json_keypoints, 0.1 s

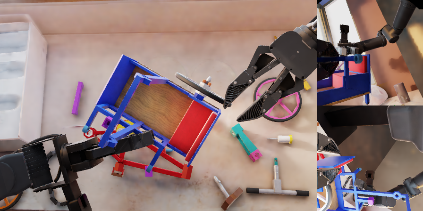R 355 -95 333, -55 67 -50, 68 70 19, 28. L 313 62 268, 20 -96 20, 38 -11 -92, 10. Camera 159 0 909, 32 6 -94, 2 -100 -6
{"right": {"points": [420.6, -174.9, 392.9, 338.2, -111.6, 328.3, 371.1, -77.7, 337.5]}, "left": {"points": [289.7, 176.9, 243.6, 319.1, 60.1, 254.0, 307.5, 63.5, 281.7]}}

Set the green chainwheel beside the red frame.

{"right": {"points": [420.7, -174.4, 393.2, 338.0, -111.0, 328.9, 371.5, -76.6, 338.3]}, "left": {"points": [305.2, 156.1, 230.0, 343.2, 42.7, 244.4, 336.3, 44.6, 263.1]}}
